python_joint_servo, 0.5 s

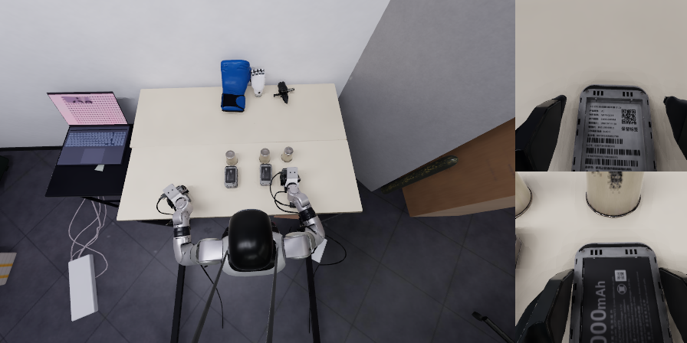R joints -19 -35 14 -10 55 40 -31, 350 -190 22, 81 -2 -59, -3 -100 -1, 63. L joints -2 41 14 -7 -66 37 43, 282 375 39, 64 50 -58, 62 -79 0, 73. Camera 0 -15 1006, 35 -2 -94, -6 -100 0
right.servo_j([-0.337, -0.617, 0.248, -0.176, 0.965, 0.707, -0.541])
right.gripper.move(0.063)
left.servo_j([-0.040, 0.720, 0.252, -0.129, -1.152, 0.640, 0.749])
left.gripper.move(0.073)

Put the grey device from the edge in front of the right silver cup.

right.servo_j([-0.441, -0.594, 0.276, 0.001, 0.919, 0.670, -0.464])
right.gripper.move(0.052)
left.servo_j([-0.026, 0.712, 0.221, -0.091, -1.098, 0.595, 0.677])
